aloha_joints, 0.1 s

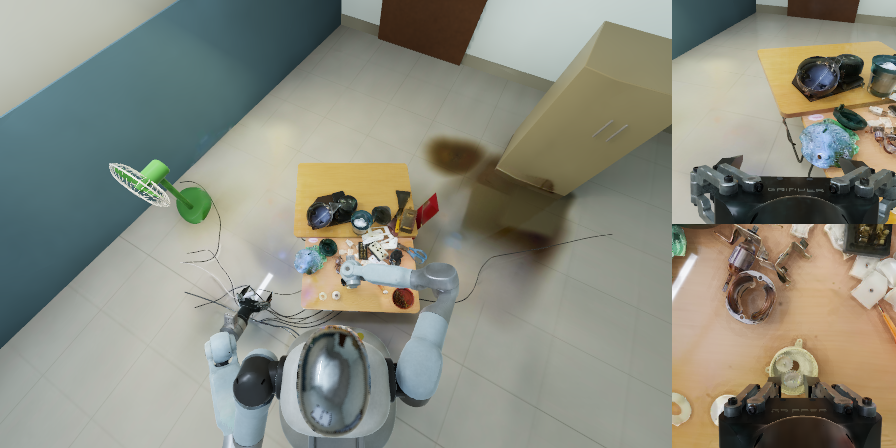R joints 7 62 -77 94 145 -17 64, 365 -58 25, 0 0 -100, 7 -100 0, 25. L joints 108 -79 -72 -135 -16 34 41, 300 331 250, 79 -21 -58, -25 -97 2, 104. Camera 76 -12 1432, 41 2 -91, 2 -100 -1
[1.881, -1.381, -1.259, -2.358, -0.287, 0.585, 0.714, 1.00, 0.128, 1.090, -1.343, 1.641, 2.525, -0.290, 1.123, 0.24]

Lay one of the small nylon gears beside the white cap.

[1.881, -1.381, -1.259, -2.358, -0.287, 0.585, 0.714, 1.00, 0.118, 1.090, -1.334, 1.636, 2.515, -0.298, 1.126, 0.23]
